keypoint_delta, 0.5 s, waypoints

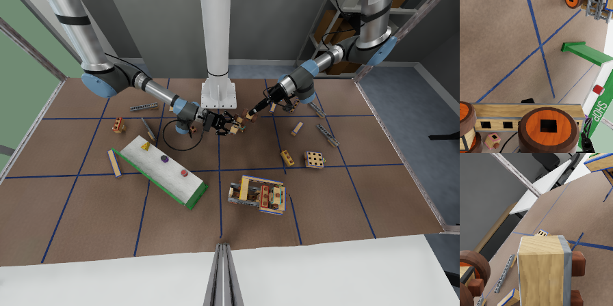R 60 639 442, 93 33 -17, -36 71 -61, 44. L 133 550 478, -76 54 -35, -17 -69 -70, 31. Camera 809, 4 91 42, 100 -5 0

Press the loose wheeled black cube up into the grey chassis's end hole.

R511504502487528476516471525 L500500500505520520494478477
